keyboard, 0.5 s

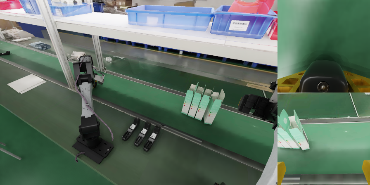R 432 330 339, 39 55 74, 88 2 -48, 94. L -370 625 915, -2 99 14, -11 14 -98, 35. Camera 636, 0 61 80, 100 0 0

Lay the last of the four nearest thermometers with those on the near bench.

R> d1 f18 w3 k1 e4 j8 x8 L> d24 r36 s23 q2 x11
